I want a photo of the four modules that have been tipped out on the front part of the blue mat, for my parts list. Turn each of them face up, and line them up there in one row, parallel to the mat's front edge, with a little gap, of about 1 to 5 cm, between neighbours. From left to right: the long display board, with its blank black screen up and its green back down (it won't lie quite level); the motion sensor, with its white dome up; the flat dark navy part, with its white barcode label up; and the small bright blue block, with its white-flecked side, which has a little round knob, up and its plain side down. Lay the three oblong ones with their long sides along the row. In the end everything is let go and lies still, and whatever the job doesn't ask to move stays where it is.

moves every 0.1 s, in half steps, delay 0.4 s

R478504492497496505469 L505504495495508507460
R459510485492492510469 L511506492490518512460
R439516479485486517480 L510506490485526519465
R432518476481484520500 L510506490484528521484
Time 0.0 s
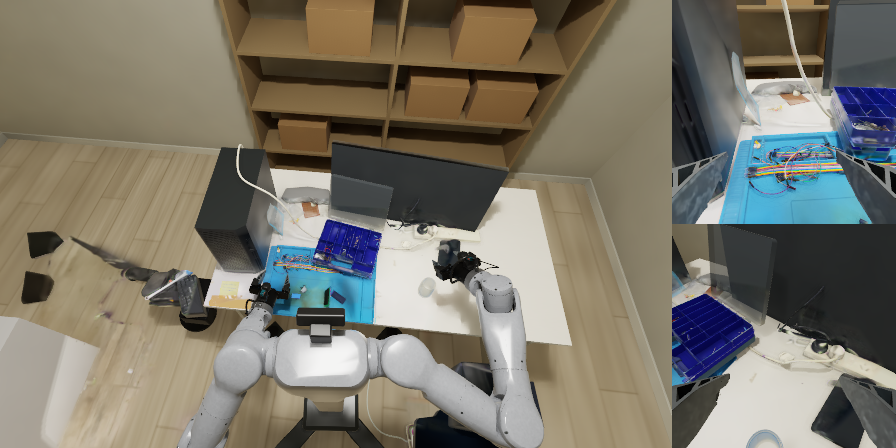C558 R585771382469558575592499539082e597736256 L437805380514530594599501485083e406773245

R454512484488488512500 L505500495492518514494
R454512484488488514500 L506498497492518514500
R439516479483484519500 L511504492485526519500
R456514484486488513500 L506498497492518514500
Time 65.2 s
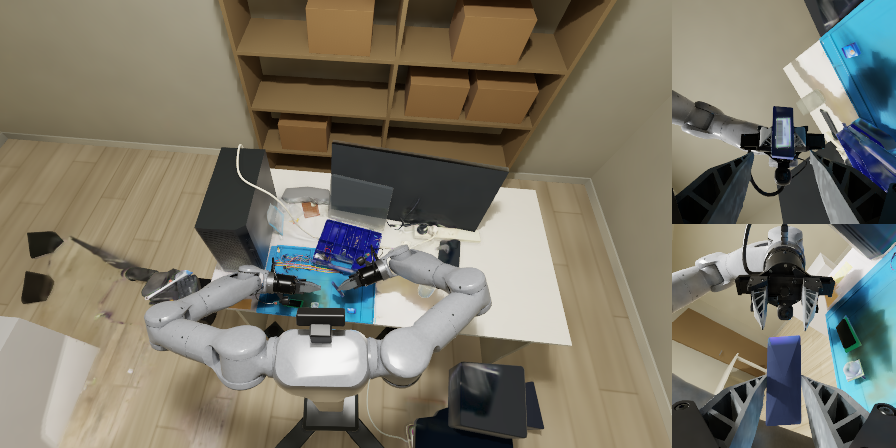C558 R494798361409520463496584554024e588736337 L480796363599508494496585553043e374749315

hold
L514500501
L529500503
L537498501502498498500
L536498499
L536502497
L536502497500500498500
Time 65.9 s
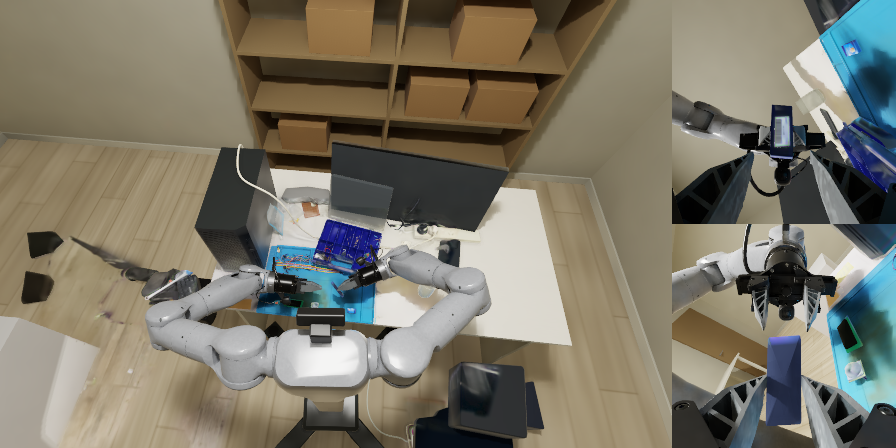C558 R494798361409519463496584554024e588736337 L483796364599508494496585553043e374750316

L530502496
L521502494
L513502495
L507502497
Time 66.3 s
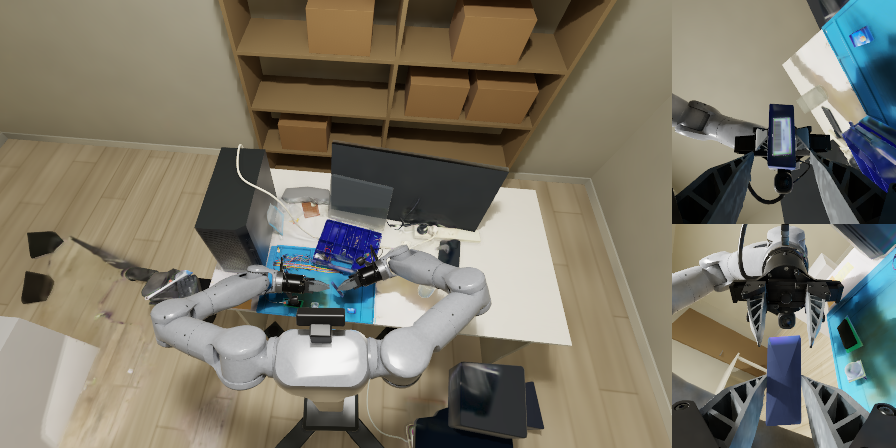C558 R494798361409519463496584554024e588736337 L489795365600507495496584554043e376752318

L504502497498500498460
L504502497498500498460
R500500500500500500506 L502502498498500500471
L502502498498500500477
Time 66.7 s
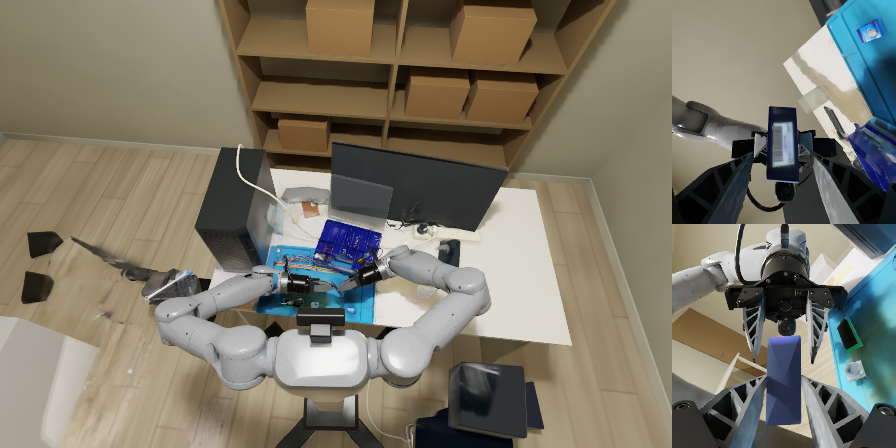C558 R494798361409519463496584554024e588736337 L493796364600507495497584555043e378754319

L502502498498500500477
L501502496498500500477
R500502500500500500514 L504500497
R500500500500500500511 L504500497
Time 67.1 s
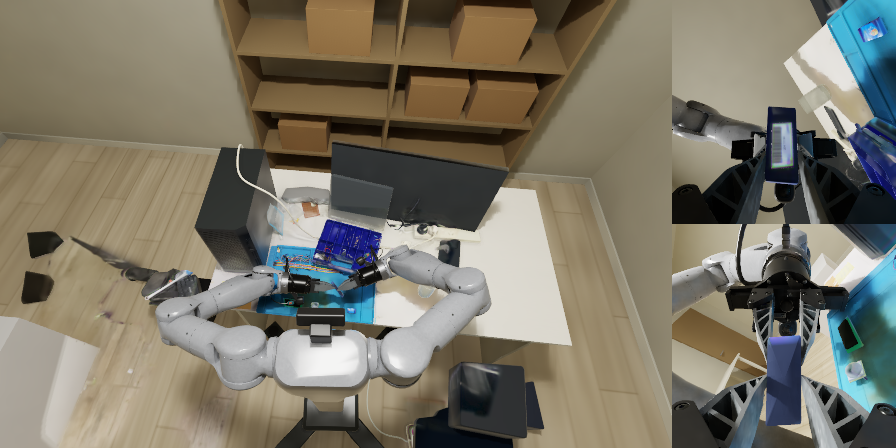C558 R494798361409519463496584554024e588736337 L493796364600506495497584554023e378754319

R507498503500500500507 L500500498
R513496506
R535494514 L487500498
R553492521 L477500498
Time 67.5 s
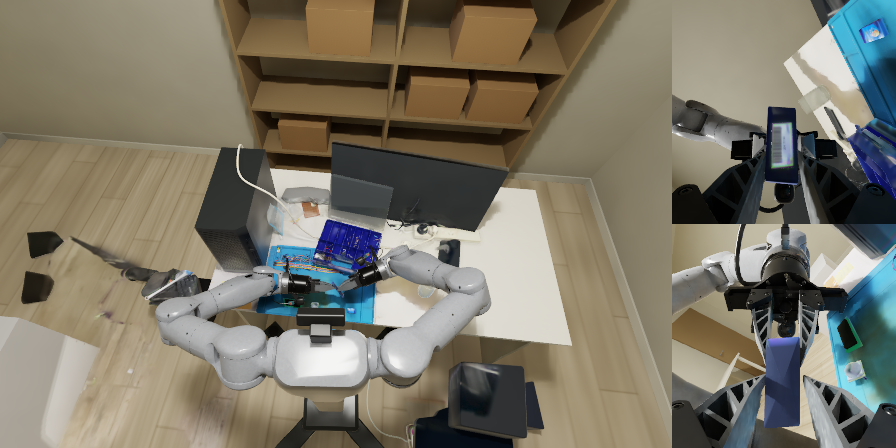C558 R494798361409519463496584554034e588736337 L493796364600506495497584554023e378754319

R537498515 L476504492487492505490
R516502507 L479506488471484509490
R504502499 L485510483465482511490
R504502499 L488514482466484512490
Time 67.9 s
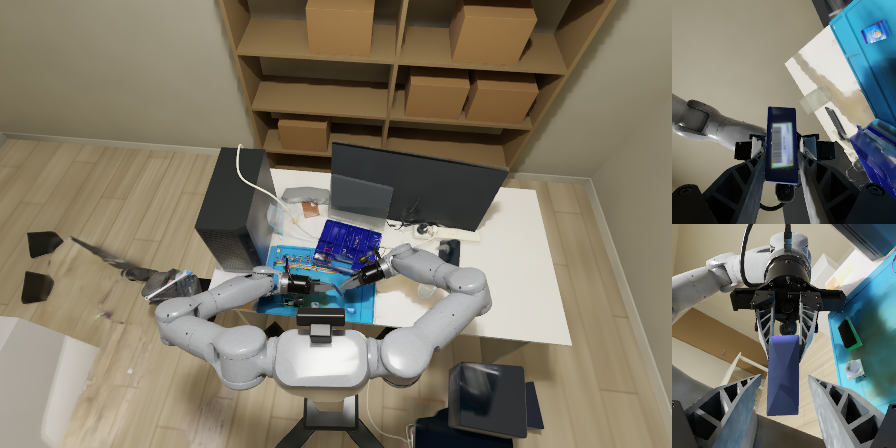C558 R498797362409518462495584554034e589736337 L492795364600506495498584554023e377753318

R504502499 L493520483466484512490
R504502499 L493520485465484511490
L495522487465484511490
L496524489465482511490
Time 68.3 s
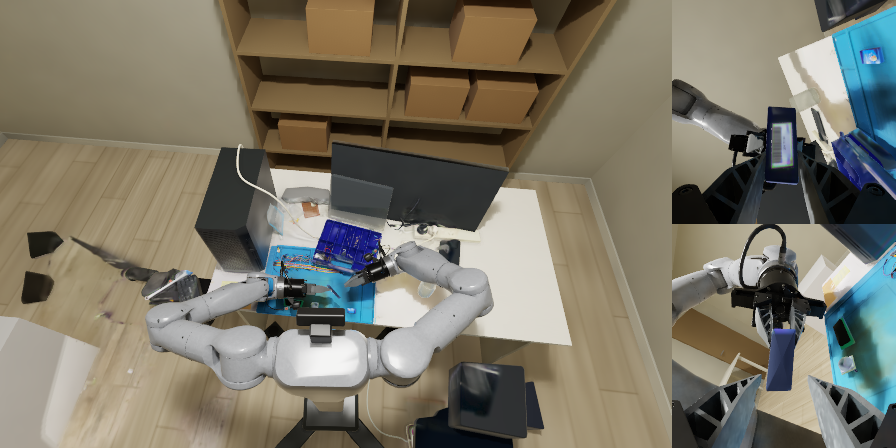C558 R501796364409519463495584554034e589735336 L489797362599512504487593535023e374750314

L498524488465482511490
L498524490467484510490
L499522492467484510490
L497524494466482512490
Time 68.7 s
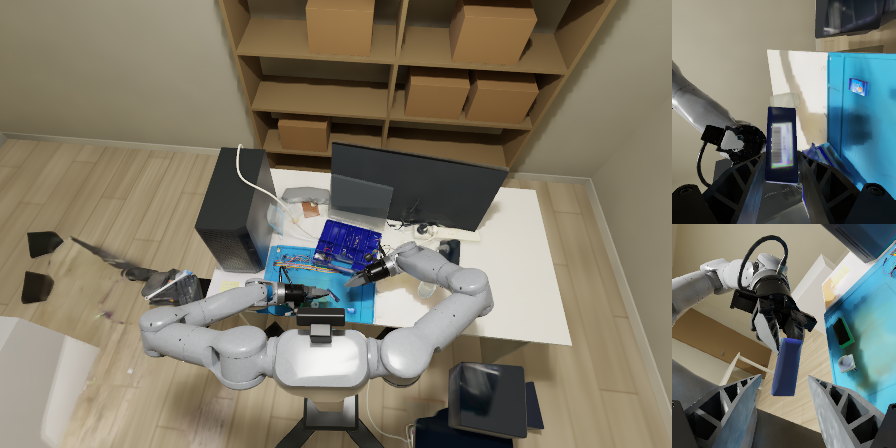C558 R501796364409519463496584554034e589735336 L488801360597522512477597509023e372747310

L499524494466482512490
L499522496467484510490e501508494
L500520498467484510490e501512496
L502520498467482510490
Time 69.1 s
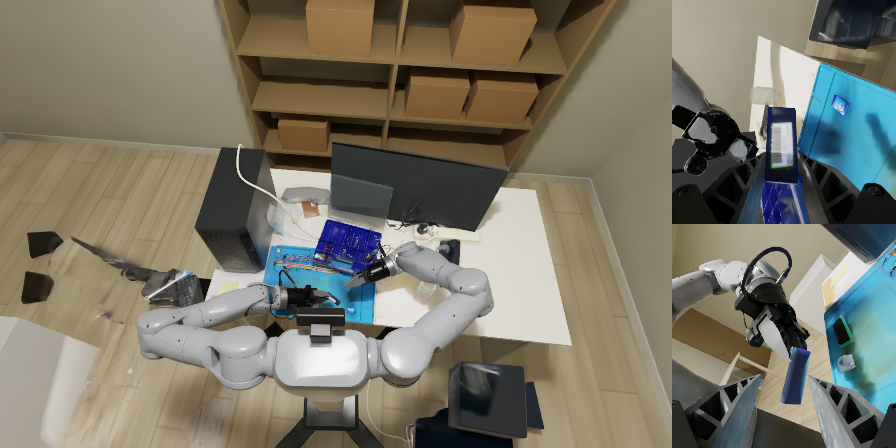C558 R501797364409519463496584554034e589735336 L488806358593533517470593481023e371746308

L503520495467482510490
L502520498467484510490
L502520500467484510490
L503518504467482510490
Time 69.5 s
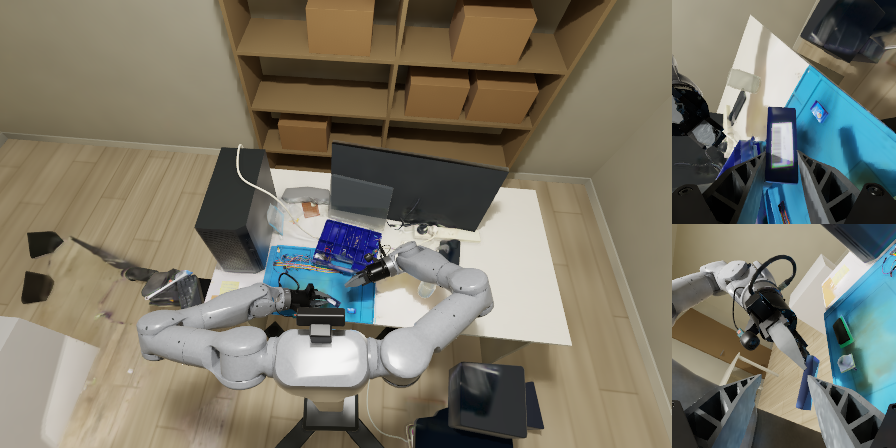C558 R501797364409519463496584554034e589735336 L487812358586547519467581451023e371748308

L502518502467482510490
L503518504469484510490
L501520506469484510490
L501520506467482510490
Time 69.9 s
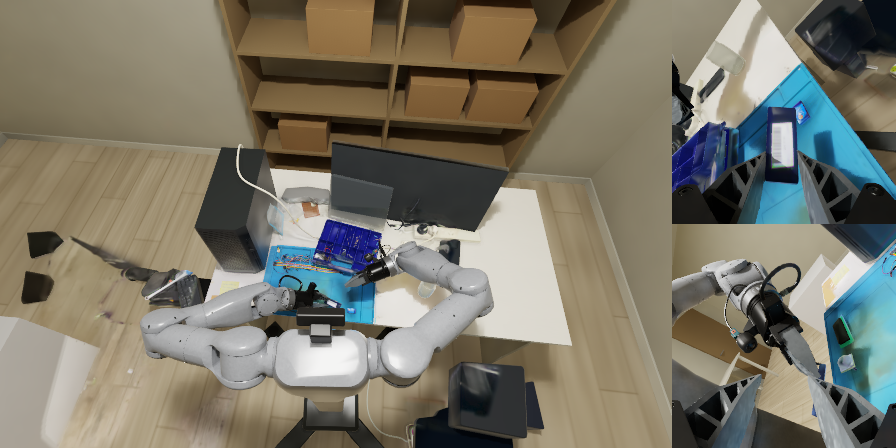C558 R501797364409519463496584554034e589735336 L487816356581557516468565431023e372749310

L501520506467482510490
L501520506467484510490
L501520506467484510490
L501520506468482512490
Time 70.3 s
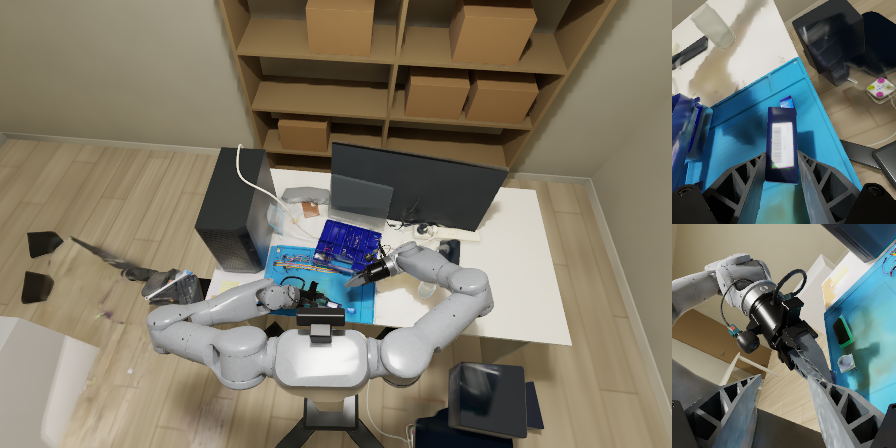C558 R501797364409519463496584554034e589735336 L487821356574566511474543413023e375752314

L501520506468482512490
L501518506471484509490e523528514
L501512508483490505490e515522505
L503512504494496501490
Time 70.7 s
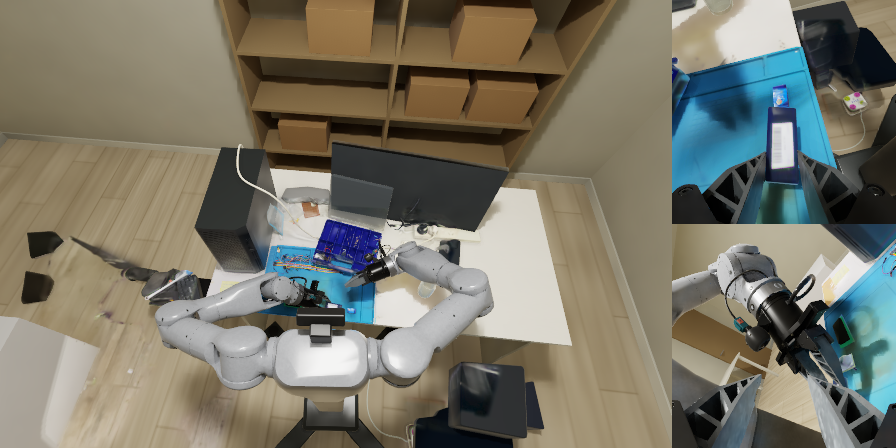C558 R501797364409519463496584554034e589735336 L487826355568573502483517403023e378756318

Re503508493 L500512502
Re503508493 L500512502
L500510500
L500508500
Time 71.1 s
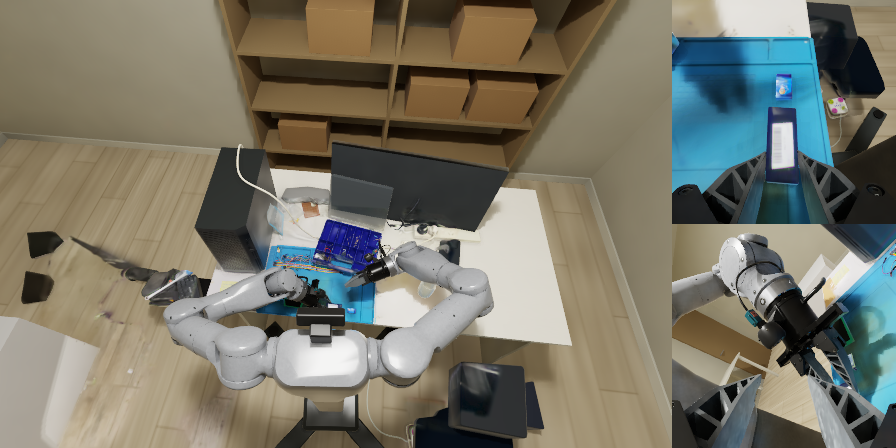C558 R501797364409519463496584554034e590735336 L487829356564577495492500400023e382760321

L500506500500500500514
L500504500500500500513
L498498500500500500511
L498494500
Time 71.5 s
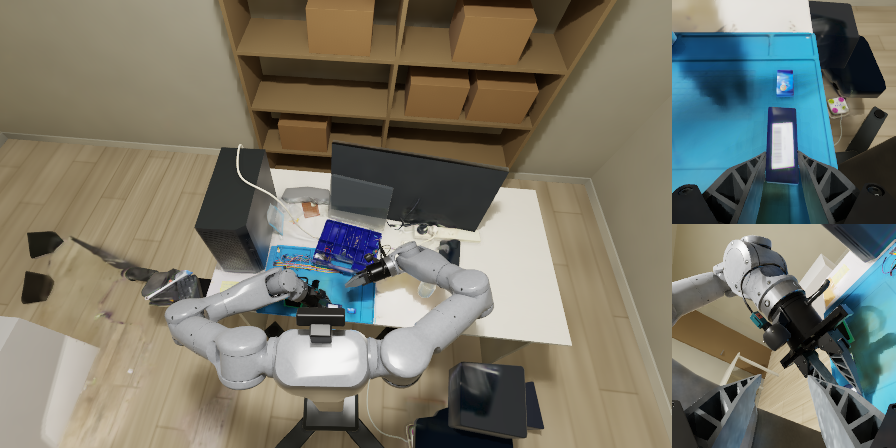C558 R502797363409519463496584554034e590736335 L487831356564577495492500400023e382761321

L498494500
L497496505
L497498505
L497498505
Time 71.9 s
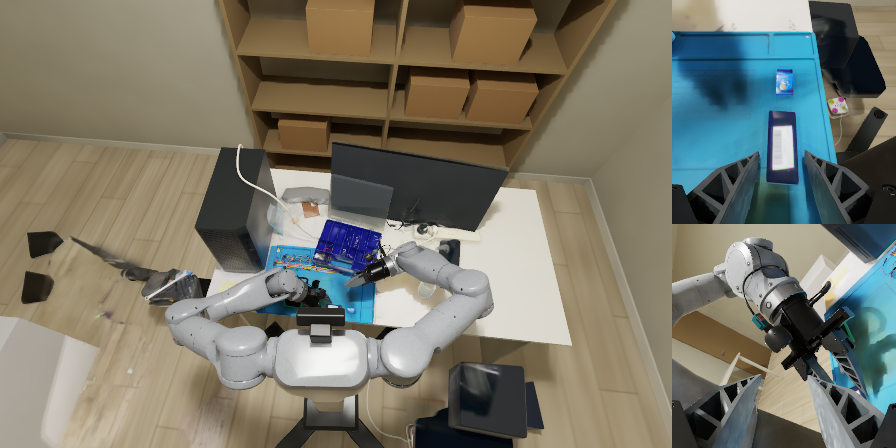C558 R501796364409519463495584554034e590736335 L487831356564577495492500400035e382761321

L497498505
L497498505
L496500503
hold
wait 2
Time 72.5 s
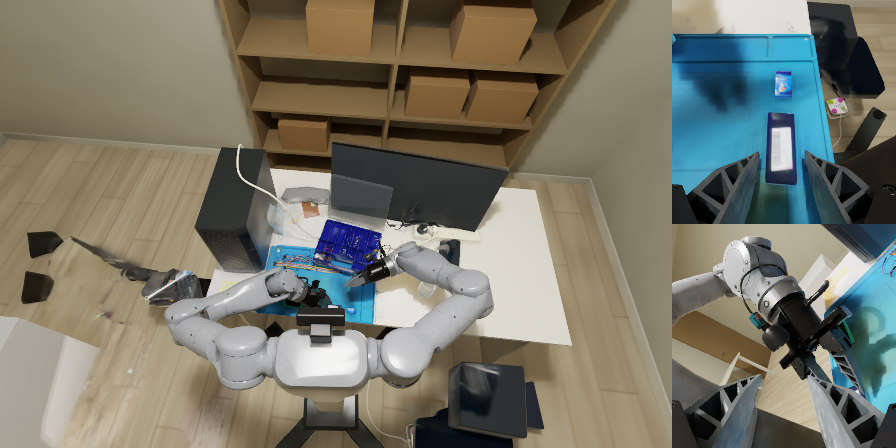C558 R501797364409519463496584554034e590736335 L487830356564577495492500400035e382761321

L498486500
L496472501
L496464503
L496468503
L496474503
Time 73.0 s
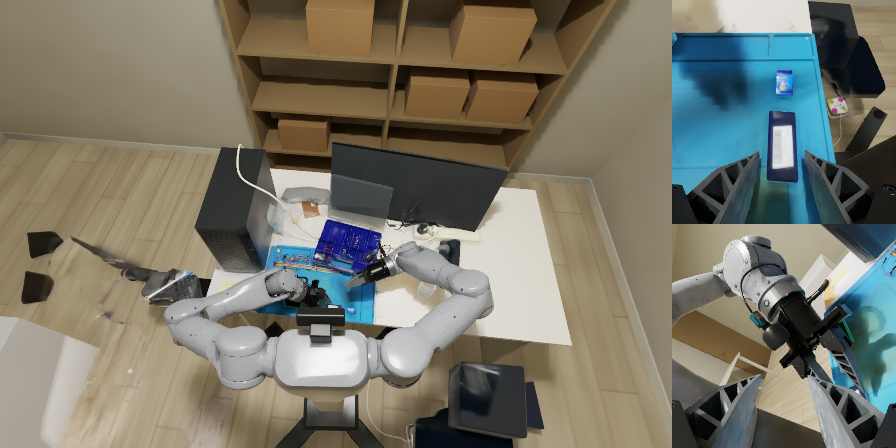C558 R501797364409519463496584554034e590736335 L487830356564577495492500400035e381760320

L498480500
L498484500
L500486500
L498488500
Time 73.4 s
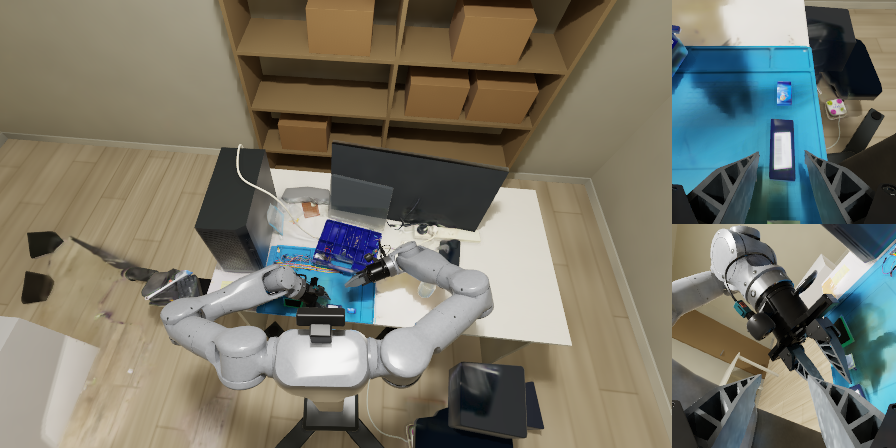C558 R501797364409519463496584554034e590736335 L486823356564577495492500400035e380758320

L500488500
L498490500
L500490500
L498492500
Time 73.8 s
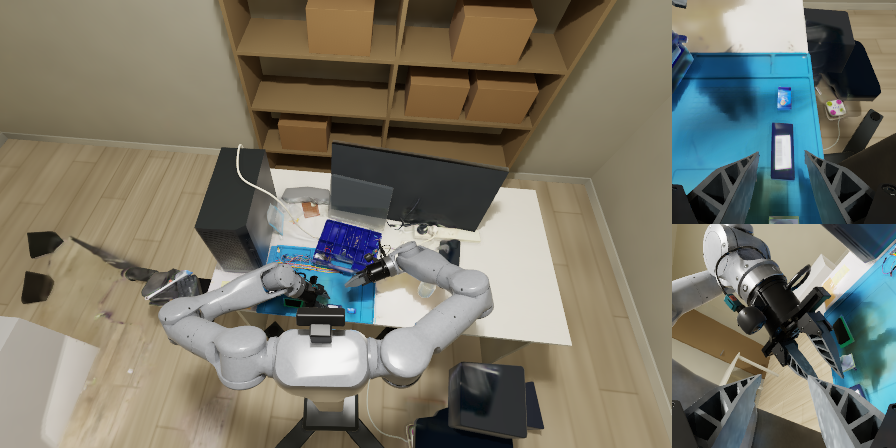C558 R501797364409519463496584554034e590736335 L486821356564577495492500400035e380757320

L500496500
hold
hold
hold
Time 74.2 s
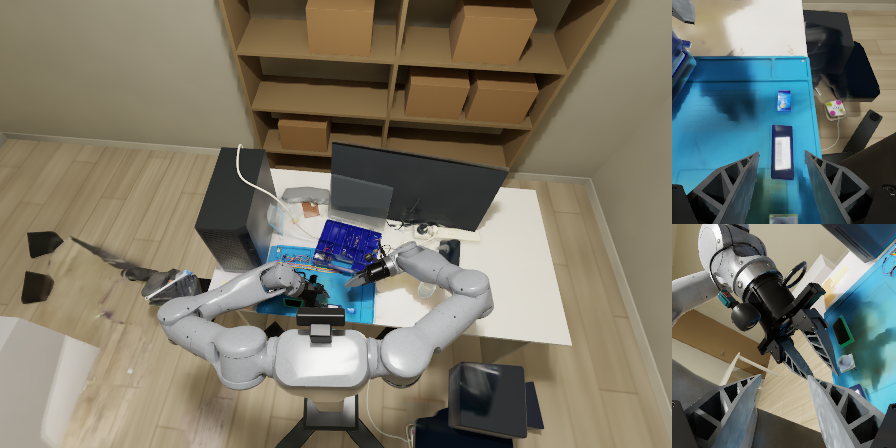C558 R501797364409519463496584554034e590736335 L486819356564577495492500400035e379756320

R500498500500500500540 L500482500500500500540
R500498500500500500540 L498464498500500500540
R500498500500500500535 L494460499500500500535
R500498500500500500517 L491468498500500500516
R500498500500500500507 L491474498502500500506
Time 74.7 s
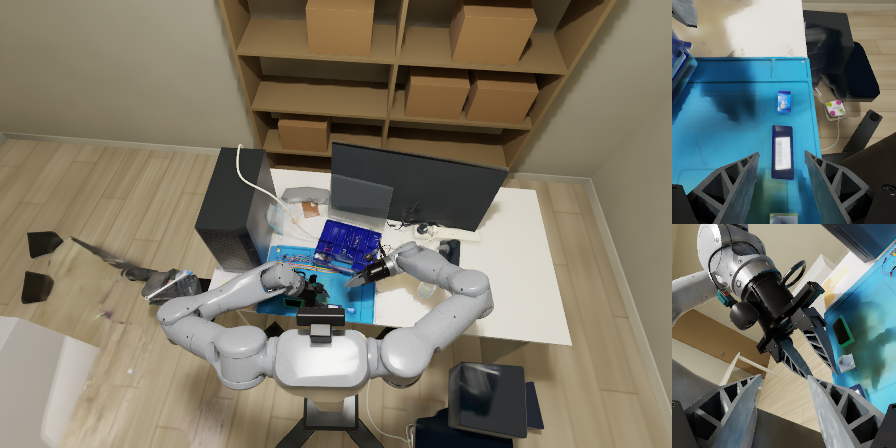C558 R501797364409519463496584554047e590736335 L486818356564577494492500400047e379755320

L494484499
L494488499
L493490497
L493490497
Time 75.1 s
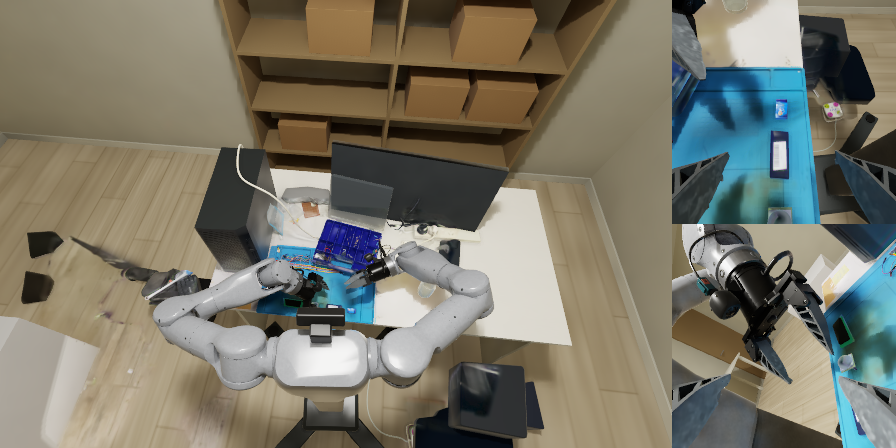C558 R502796364409519463496584554081e590736335 L485811355564577495492500400081e378753320

L493490497
L493490497
L493490497
L493492497
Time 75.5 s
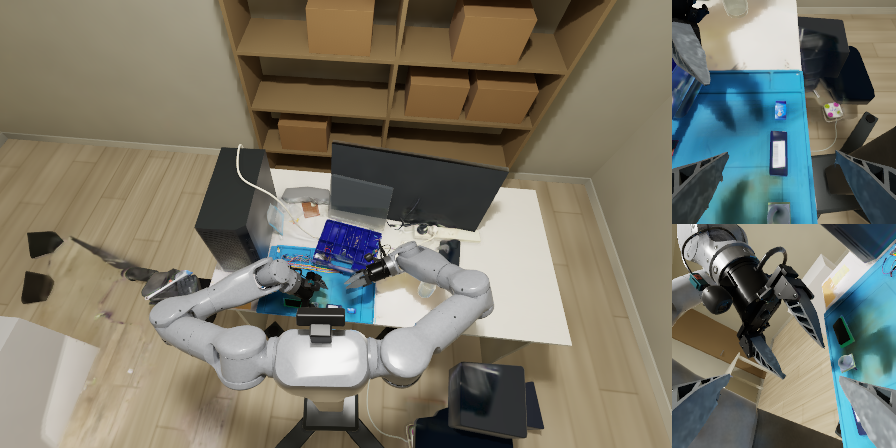C558 R502796364409519463496584554081e590736335 L483809355564577495492500400081e376752318

L496494499
hold
hold
hold
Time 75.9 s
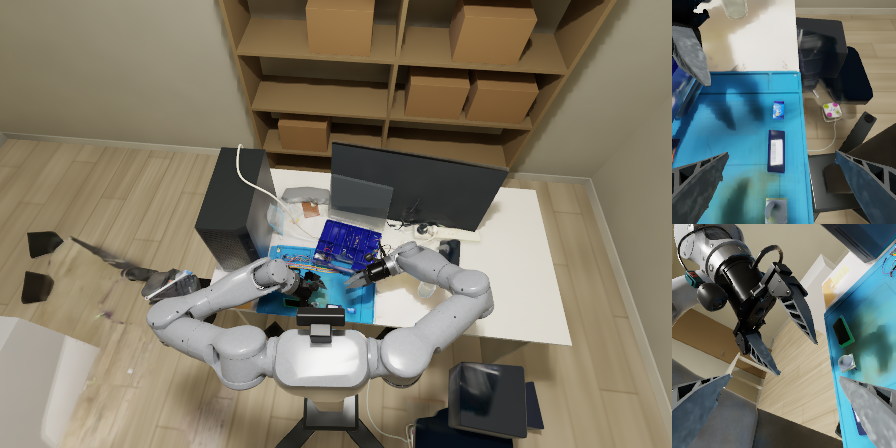C558 R502796364409519463496584554081e590736335 L482807354564577495492500400081e375750318

hold
hold
hold
hold
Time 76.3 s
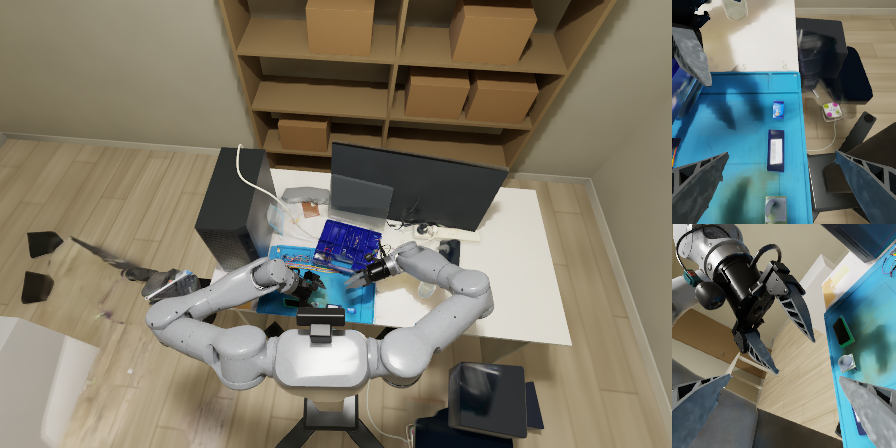C558 R502796364409519463496584554081e590736335 L482806354564577495492500400081e375750317

hold
hold
hold
hold
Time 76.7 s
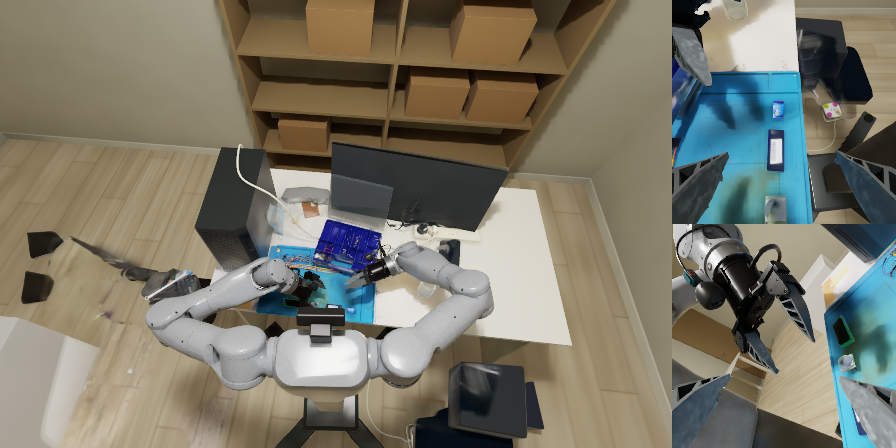C558 R502796364409519463496584554081e590736335 L482806354564577495492500400081e375750317

hold
hold
hold
hold
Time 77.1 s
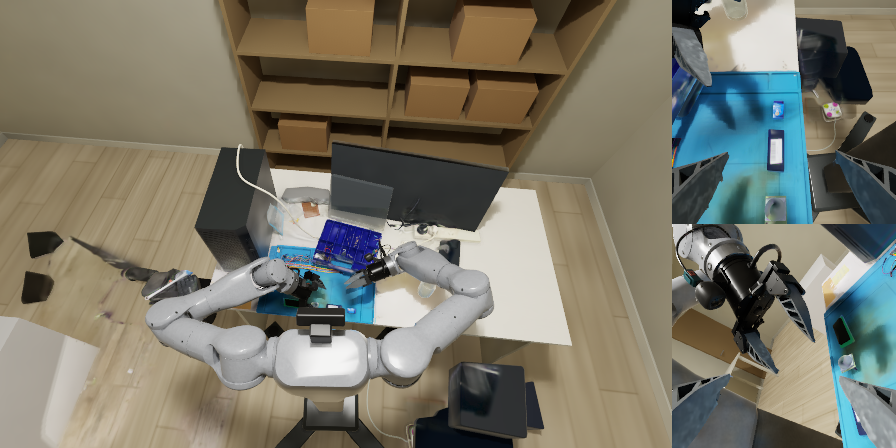C558 R502796364409519463496584554081e590736335 L482806354564577495492500400081e375750317

done
